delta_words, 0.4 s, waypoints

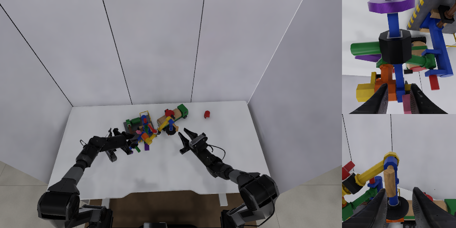R 54 817 444, -62 0 79, 79 0 62, 27. L -190 865 435, 58 66 48, -58 -8 81, 24. Camera 1071, 0 83 56, 100 1 0

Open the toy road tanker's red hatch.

R right 22 down 43 away 23 tipnear 5 ccw 5 tipright 3 open 1 L right 5 up 35 tipaway 11 cw 12 tipleft 7 close 24
